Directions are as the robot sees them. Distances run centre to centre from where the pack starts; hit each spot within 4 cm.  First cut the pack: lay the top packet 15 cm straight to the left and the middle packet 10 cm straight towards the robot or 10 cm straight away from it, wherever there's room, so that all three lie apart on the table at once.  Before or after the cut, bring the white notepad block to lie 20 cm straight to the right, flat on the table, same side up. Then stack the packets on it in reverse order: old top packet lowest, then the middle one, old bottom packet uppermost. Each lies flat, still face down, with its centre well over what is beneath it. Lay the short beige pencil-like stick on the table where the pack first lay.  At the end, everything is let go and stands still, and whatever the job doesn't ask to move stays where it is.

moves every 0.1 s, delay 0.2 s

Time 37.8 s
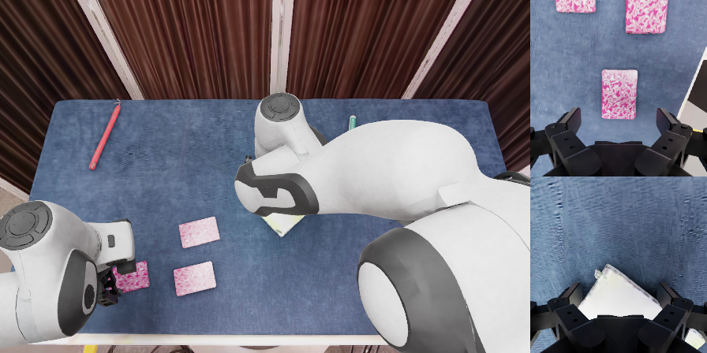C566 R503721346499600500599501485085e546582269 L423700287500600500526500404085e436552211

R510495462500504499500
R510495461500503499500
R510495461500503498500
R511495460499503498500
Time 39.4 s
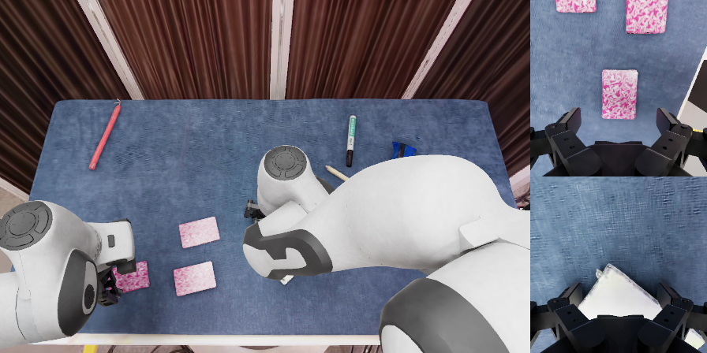C566 R505721319499600500599501486085e546571258 L423700287500600500526500404085e436552211

R511494464500504498500
R511494471501504499500
R511494472501504499500
R512494474501504499500
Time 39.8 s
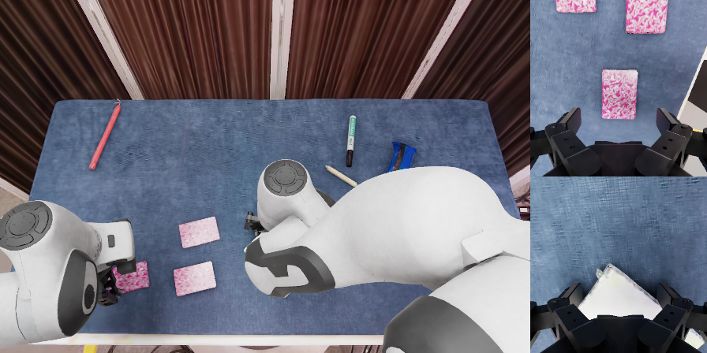C566 R505721312499600499599501485085e546569255 L423700287500600500526500404085e436552211

R511494475500504498500
R511494478500503498500
R510494479500503498500
R510494479501504499500
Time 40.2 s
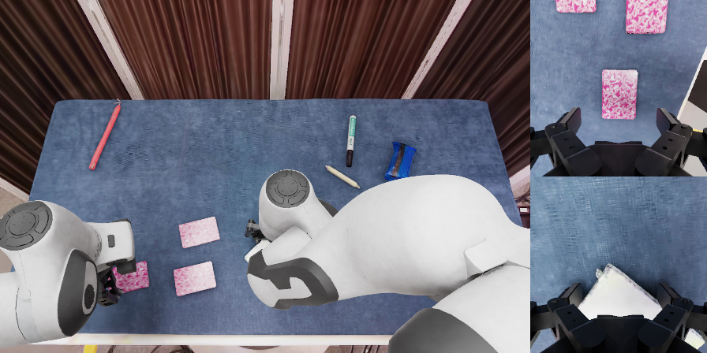C566 R506721307499600499599501485085e546568253 L423700287500600500526500404085e436552211

R510494479501504499500
R510494481501504499500
R510494481500504498500
R510494481500504498500
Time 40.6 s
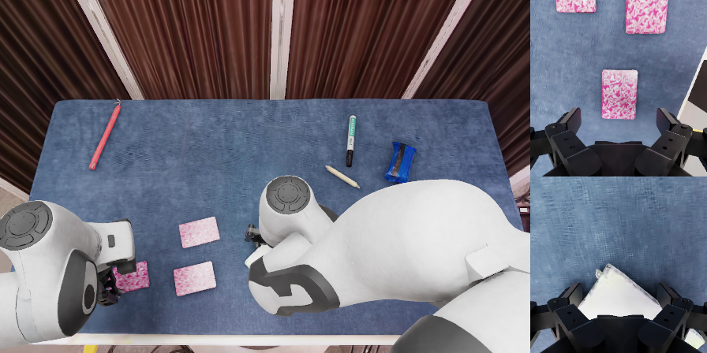C566 R506721305499600500599501485085e546567252 L423700287500600500526500404085e436552211

R510494483500504498500
R510494485500503498500
R510494487501503499500
R510494488501504499500
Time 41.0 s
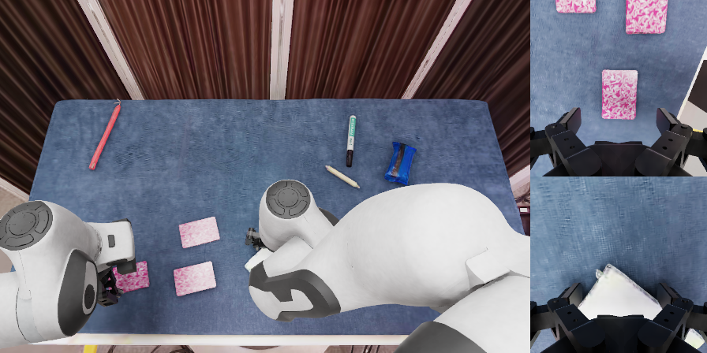C566 R506721303499600499599501485085e546567252 L423700287500600500526500404085e436552211

R510494488501504499500
R510494488501504498500
R510494489500504498500
R510494489500504498500
